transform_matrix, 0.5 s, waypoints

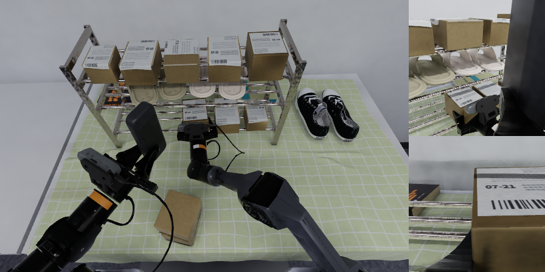R 520 58 105, 99 7 -11, 8 -100 1, 89. L 258 146 333, 85 -52 0, -52 -85 1, 24. Camera -5 7 749, 58 3 -82, 0 -100 -3
right matrix: 0.114 0.076 0.991 0.520 0.017 -0.997 0.074 0.058 0.993 0.008 -0.115 0.105; gripper: 0.089
left matrix: 0.000 -0.519 0.855 0.258 0.007 -0.855 -0.519 0.146 1.000 0.006 0.004 0.333; gripper: 0.024

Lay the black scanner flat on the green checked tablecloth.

right matrix: 0.299 0.090 0.950 0.447 0.021 -0.996 0.088 0.053 0.954 -0.007 -0.300 0.137; gripper: 0.090
left matrix: 0.010 -0.520 0.854 0.260 0.002 -0.854 -0.520 0.145 1.000 0.007 -0.008 0.330; gripper: 0.000
